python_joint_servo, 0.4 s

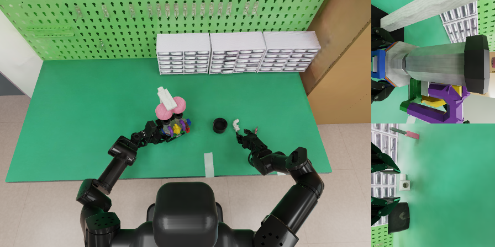R joints -81 -46 148 -78 73 29 4, 569 -324 48, 78 27 -57, -33 94 0, 45. L joints -29 32 -45 -69 28 6 -36, 563 88 84, 46 -79 -41, -87 -50 -1, 56. Camera 28 -7 1248, 45 0 -89, 0 -100 0
right.servo_j([-1.412, -0.805, 2.575, -1.353, 1.277, 0.504, 0.065])
right.gripper.move(0.045)
left.servo_j([-0.501, 0.554, -0.785, -1.203, 0.496, 0.098, -0.623])
left.gripper.move(0.056)

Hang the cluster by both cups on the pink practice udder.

right.gripper.move(0.046)
left.servo_j([-0.505, 0.553, -0.782, -1.193, 0.499, 0.079, -0.636])
left.gripper.move(0.043)
